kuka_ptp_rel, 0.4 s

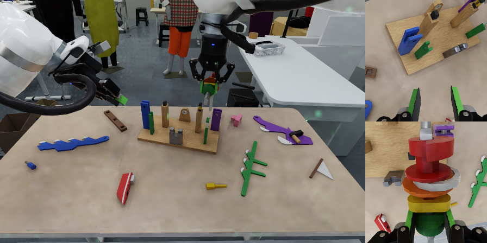R joints 33 10 -5 -90 6 96 44, 510 -97 242, -10 3 -100, -26 -97 0, 40. L joints -4 -15 -8 -136 -51 130 52, 495 193 203, 20 -63 -75, -54 -71 45, 44. Camera -75 5 557, 79 -3 -61, -2 -100 2

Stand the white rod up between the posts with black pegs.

R: PTP_REL {A1 0.99, A2 4.83, A3 1.10, A4 3.56, A5 0.25, A6 1.46, A7 1.94}
R: GRIP(0.3)
L: PTP_REL {A1 0.00, A2 0.06, A3 0.01, A4 0.05, A5 0.02, A6 0.00, A7 -0.01}
L: GRIP(43.5)
